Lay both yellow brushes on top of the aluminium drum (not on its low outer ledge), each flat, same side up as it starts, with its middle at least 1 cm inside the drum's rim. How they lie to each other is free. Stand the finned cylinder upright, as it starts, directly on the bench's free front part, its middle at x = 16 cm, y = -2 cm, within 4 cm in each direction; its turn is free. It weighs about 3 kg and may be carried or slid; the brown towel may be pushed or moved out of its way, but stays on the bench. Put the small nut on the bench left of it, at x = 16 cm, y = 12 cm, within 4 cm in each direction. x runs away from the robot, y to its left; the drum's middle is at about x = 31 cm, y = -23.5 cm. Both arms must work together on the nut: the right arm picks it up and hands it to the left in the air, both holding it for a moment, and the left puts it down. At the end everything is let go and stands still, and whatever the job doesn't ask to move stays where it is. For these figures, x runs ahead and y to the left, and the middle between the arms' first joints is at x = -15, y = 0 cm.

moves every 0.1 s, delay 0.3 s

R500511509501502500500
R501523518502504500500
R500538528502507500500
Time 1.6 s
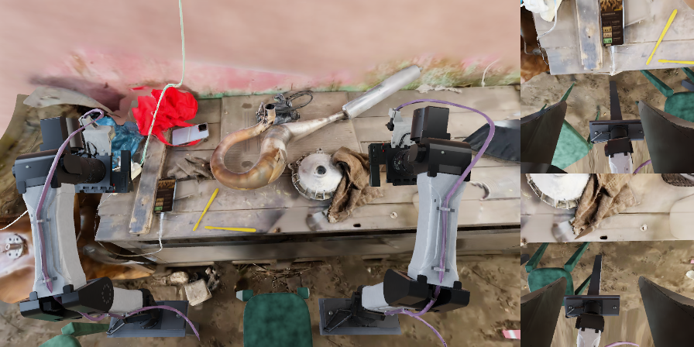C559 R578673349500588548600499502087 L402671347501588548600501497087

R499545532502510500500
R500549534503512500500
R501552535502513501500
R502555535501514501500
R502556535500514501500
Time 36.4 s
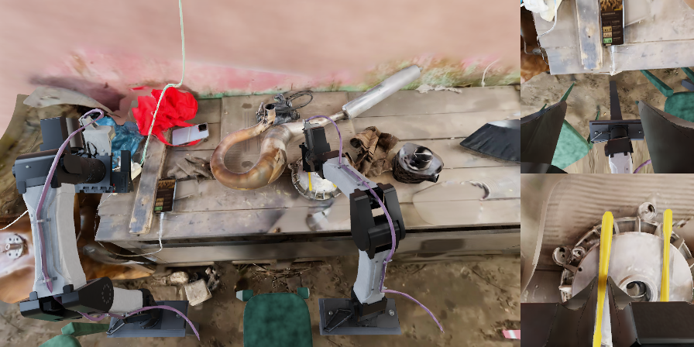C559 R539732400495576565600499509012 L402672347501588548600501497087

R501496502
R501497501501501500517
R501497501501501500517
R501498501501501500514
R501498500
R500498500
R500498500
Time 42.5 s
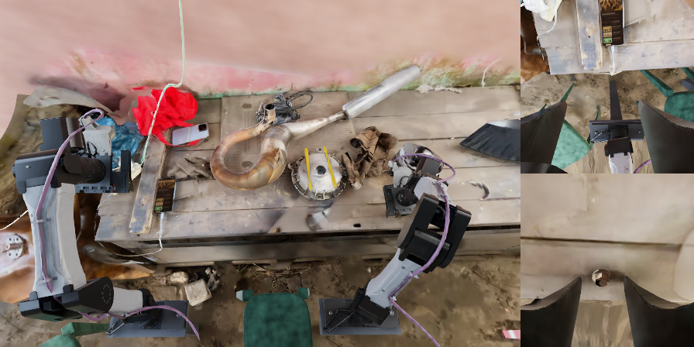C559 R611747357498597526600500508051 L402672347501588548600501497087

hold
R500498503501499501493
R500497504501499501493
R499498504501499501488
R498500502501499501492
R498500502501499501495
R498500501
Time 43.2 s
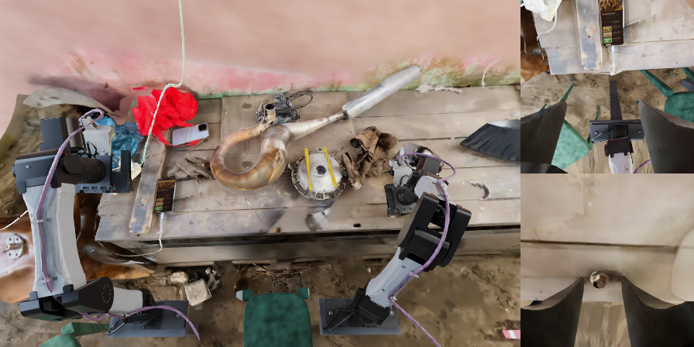C559 R612747357498597526600499508043 L402672347501588548600501497087

R498500501
R497500501
R497500501
R497500501
R498500501
R498500501
R498500501
R498500501
R498500501501499501463
R498500501501499501463
R497500499500499501480
R497500499500499501480
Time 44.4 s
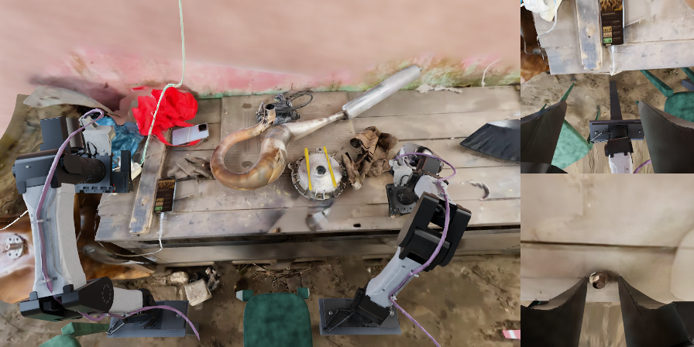C559 R612747358499597526600499508029 L402672347501588548600501497087

R497500499500499501480
R497500499
R497500499
R497485495
R497469490
R487450488500500505490
R481431493504501506490
R465433506508501512490 L510503501503505497500
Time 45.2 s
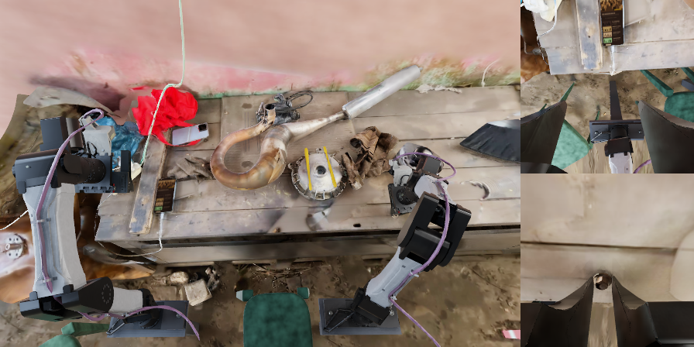C559 R611747356497597524600501509021 L402672347501588548600501497087

R447446511508502518490 L520506503506511494500
R432461511505502524490 L535511503510518490500
R426466509503504528490 L547511502513524487500
R425464510503505529490 L554511501514528485500
R424461510503505530490 L556512501514530484500
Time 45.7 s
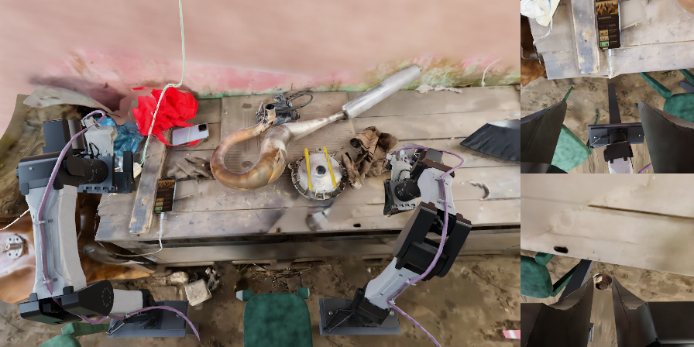C559 R596731352478596519597521510021 L404674348505586551600498493087

R422460508503505530490 L557513500514531484500
R421459506502505531490 L558513499514531484500
R420461501499505533490 L558512498514532484500
R420463499497505534490 L558512497514532483500
R420463496495504534490 L558512495514532483500
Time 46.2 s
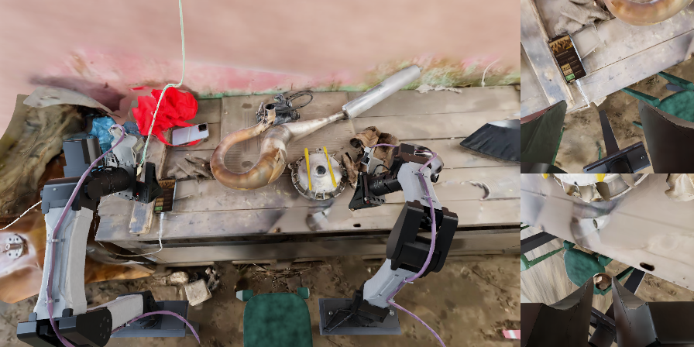C559 R566724355445581518583555509021 L422680351537571560591487461087

R420461494494504534490 L558512493513531484500
R421459492492504535490 L557511492513531484495
R423458489488503535490 L556512491513531484495
R426458484483502535490 L556514491511531484491
R428461482478501534490 L556519490509532485494
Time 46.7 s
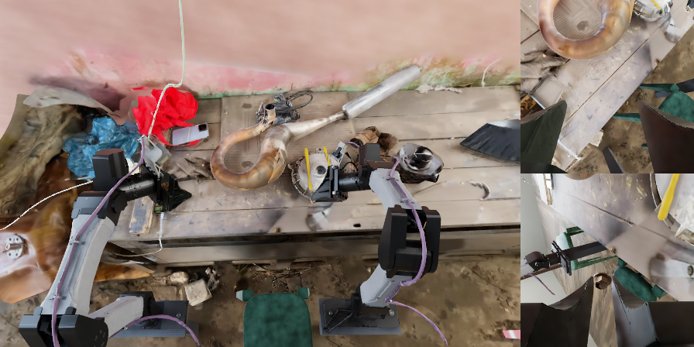C559 R533717359418553521556582513021 L443686355570548554567484427086

R432465481472500532490 L555522489507531485486
R434472485468499530490 L554522487506530486489
R445487491464500524490 L545521485502526488488
R457493500465503518490 L536519485499522491494
R478493509474506511490 L520514486496514495500
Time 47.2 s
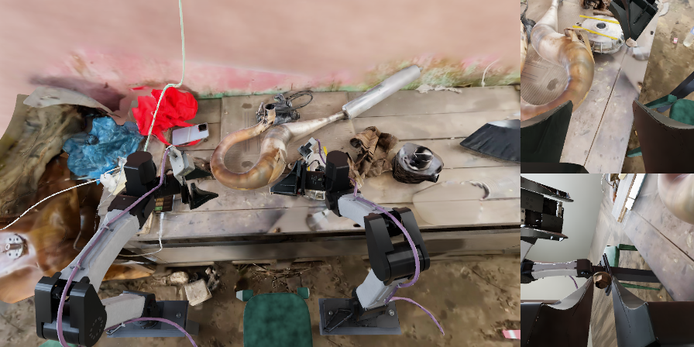C559 R500702359402508518513595528021 L464690358593520531532498405070

R492490513483508506490 L510510487495509498500
R500489514491508504490 L504505490496505499500
R501488512496507503490 L503504492497504499500
R501489510499506502490 L503505494497503499500
R501491510499506502490 L503505494498503500500
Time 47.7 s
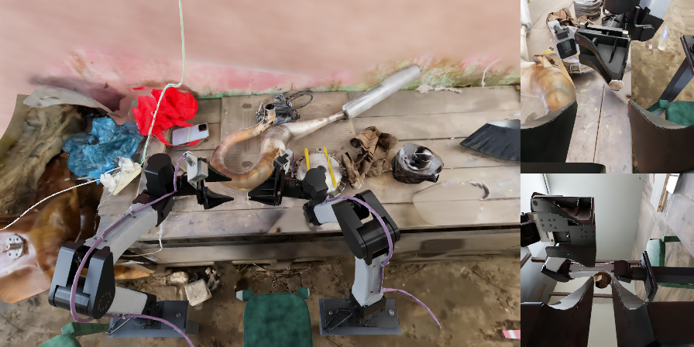C559 R486702355401495513495600499021 L475694356599511513513500401061

R501491508500505502490 L502506495497502500500
R501492505501503501490 L501504497
R501492503 L500503498
R501493501
R501493500
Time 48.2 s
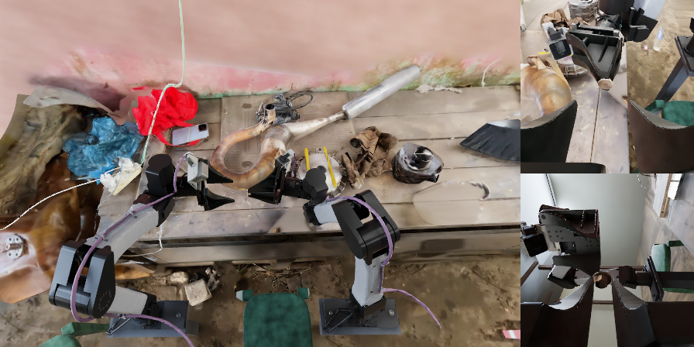C559 R486701357402494518493600495021 L476695355599510510510499400061

R500493499
R500495499
R500497500
hold
hold
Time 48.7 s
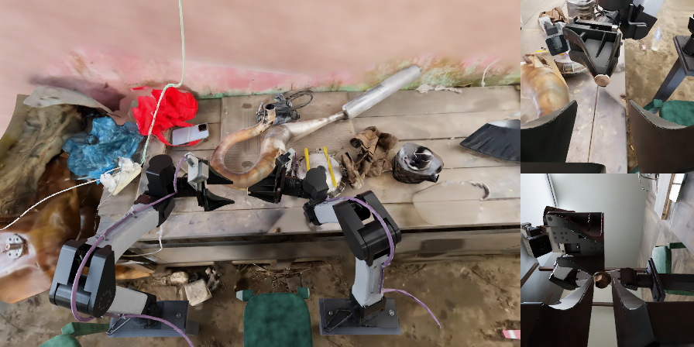C559 R486700357402493519493600496021 L476696354599510509510498400061

hold
hold
L509500502
L518501503
L523502505
L521501508
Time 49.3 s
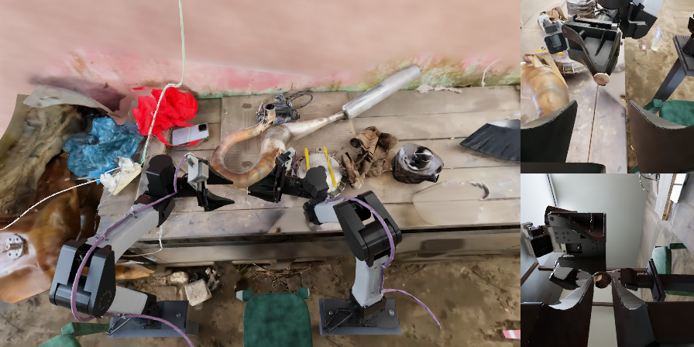C559 R486699357402493519492600497021 L476696354599510509509498400061

L518498511501496500495
L517494512502496500495
L511492512502496500500
L506490513503496499500
L502489513504497499500
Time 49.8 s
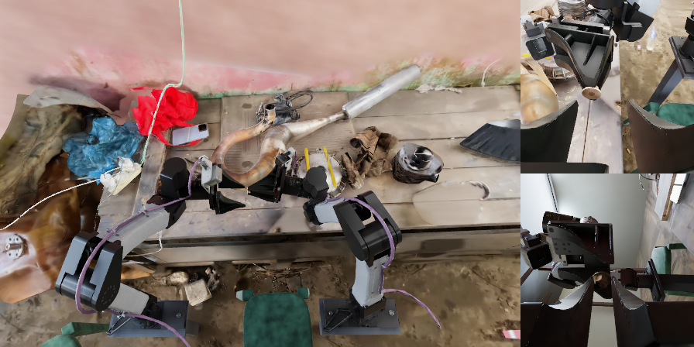C559 R486699357402493519493600497021 L484699352599511506506496400058

L502489511503497499500
L502489511503498499500
L502489510503498499500
L501492508503498499500
L500496505
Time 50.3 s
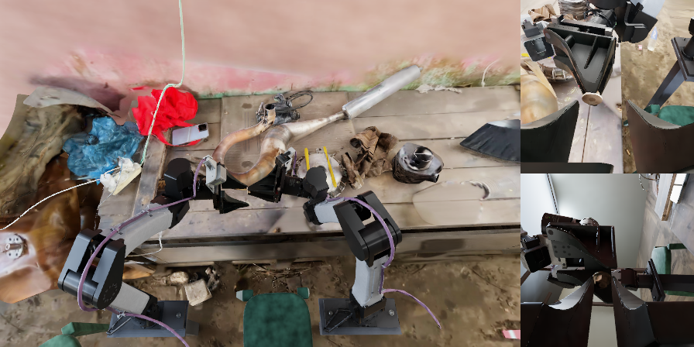C559 R486699357402493519493600497021 L486699353599511507508495400057

L500498503
L500498502
hold
hold
hold
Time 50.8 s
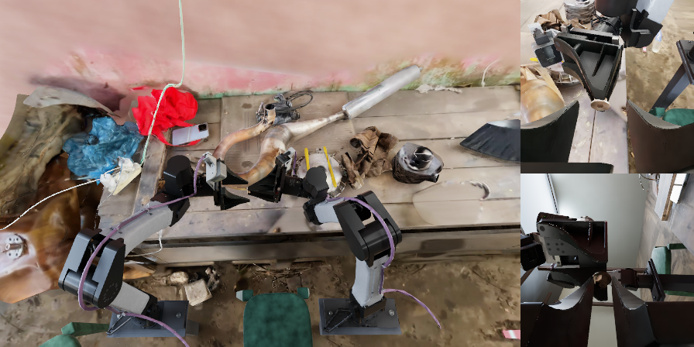C559 R486699357402493519493600497021 L487697355599510509510498400057

hold
L501502500500500500488
L501503501500500500488
L501503500499500501482
L501503500499500501488
L501501499500500500493
L501502499
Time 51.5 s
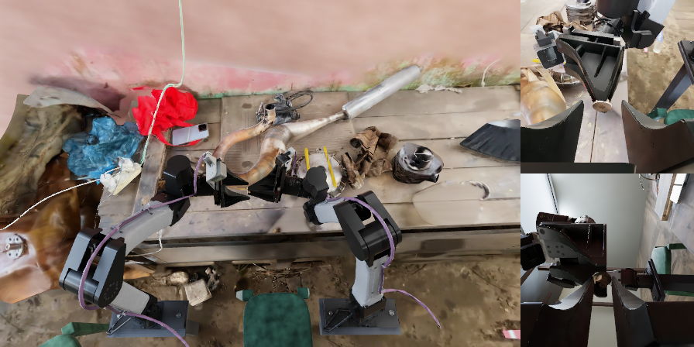C559 R486699357402493519493600497021 L487697356599510510510498400043

L501502498
L500503498
L500503498499501501466
L500503498499501501466
L500502498499501500480
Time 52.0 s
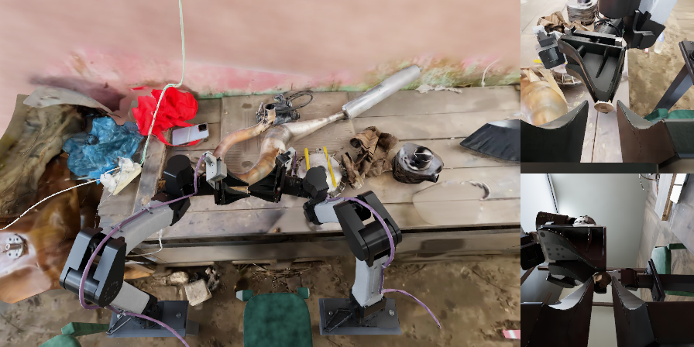C559 R486699357402493519493600497021 L487697356599510510510499401034

L500502499500500500480
L500502499499500501480
L500502499
L500502499
hold
hold
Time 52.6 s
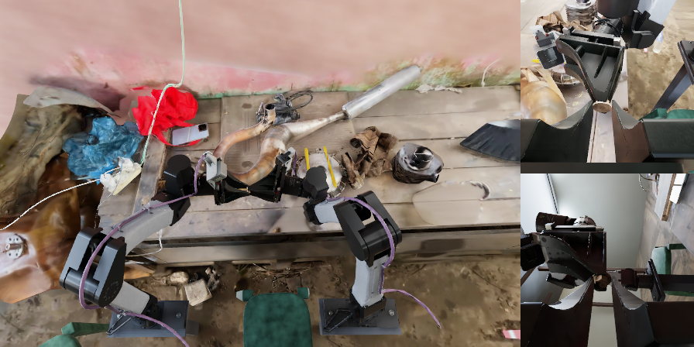C559 R486699358402493519493600497021 L487697356599510509510498400022

hold
hold
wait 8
R500500500500500500530
R500500500500500500530
R500500500500500500524
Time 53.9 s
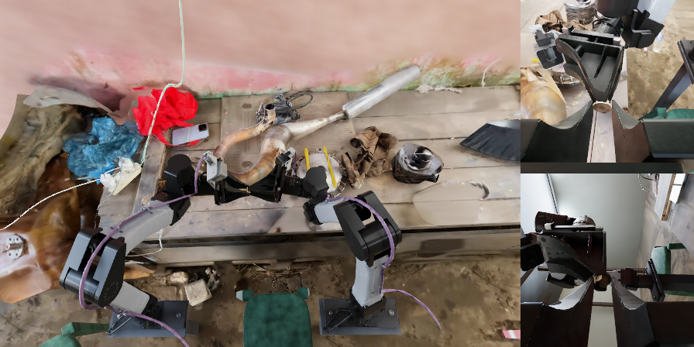C559 R486699357402494519493600497021 L487697356599510509509498400022

L499498501
L499499501
L499499501
L499498501
R516503502 L499498502
R533504504500501499500 L499499501
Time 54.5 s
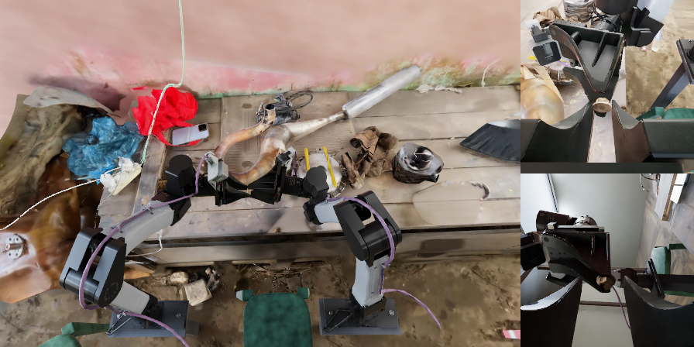C559 R486699357402493519492600498049 L487698355599511509509497400022

R555505503502502491500 L485499500501500501490
R569508498502502483500 L471500498500500504490
R575504490511500474509 L464506497499499513490
R574500485522498469509 L467503497503500519490
R573493490536494466510 L479496504511503522490
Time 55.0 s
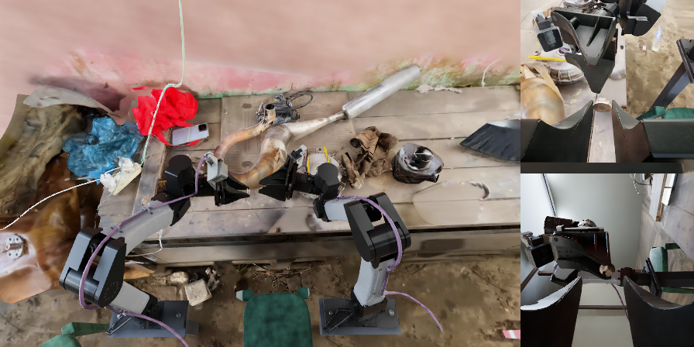C559 R498700361403500523498600491049 L485699355599513509510494401022

R577494497541492462506 L484492515517503523490
R585500500539493456509 L486497519517502525490
R592505502538493451506 L487507519512501527490
R595507505537493448508 L488515516507501529490
R593511507533492448505 L488518514505500530490
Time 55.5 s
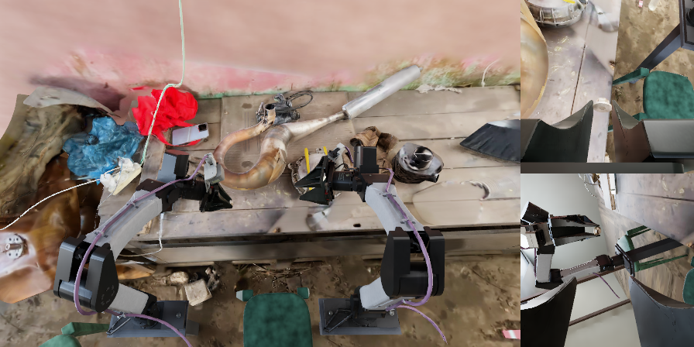C559 R529698355411539524537592485065 L472706351588547507515484402022

R589513505524494450508 L487517514504500530490
R588513502516497452506 L486516513503499531490
R588511504512499456508 L486517513502498531490
R588509507509501459505 L485517513501498531490
R586509512506502465505 L485519512500498530490
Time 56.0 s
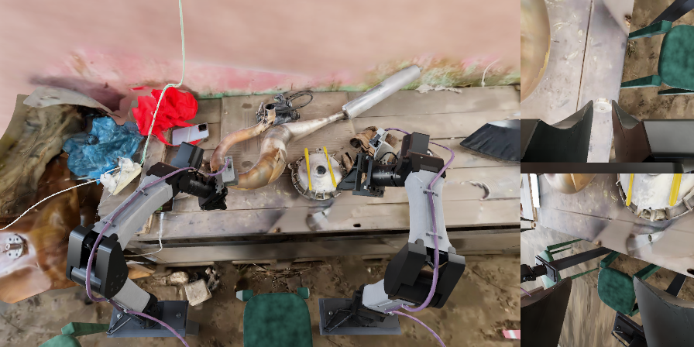C559 R561697356441570541579560512076 L468714352566575504519489402022

R585509518505502469500 L485521512500497530490
R582511526502501475500 L487525510500497530490
R578516531499501481500 L489528509499496531490
R572518538497501487500 L491529508500496528490
R568518542497501491500 L493528508501496524490
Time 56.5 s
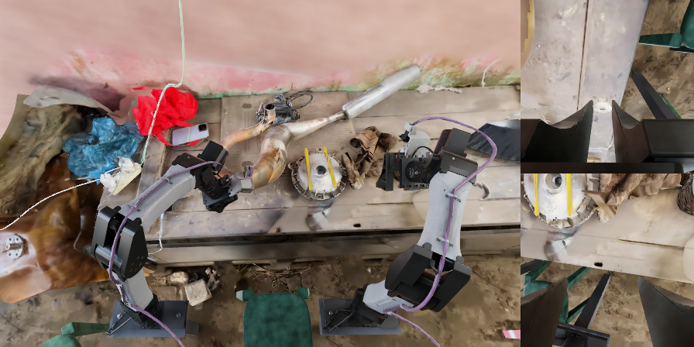C559 R594696361480581556598516513084 L464725353531595499521493403022

R564518545497501495500 L495515507502496515490
R561519544496501498500 L497502507503496508490
R551519538496501499500 L499494507503497503490
R542519532497501499500 L502492506502498501490
R525517518 L502493505
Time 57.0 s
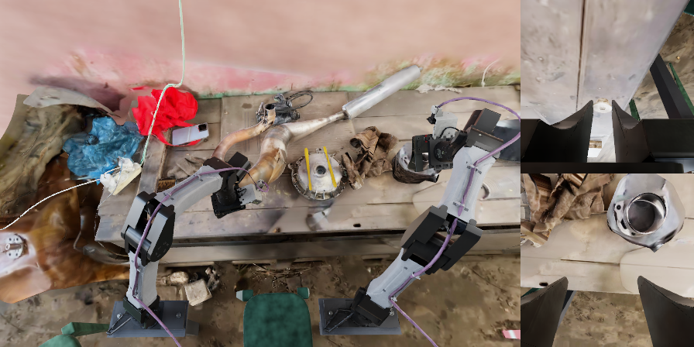C559 R622697378494582557599501510084 L461738354500600497524497403022

R514515509 L502494504
R507515501497500501500 L502497503
R506515499497500501500
R505518499496500501500
R504519498495500502500
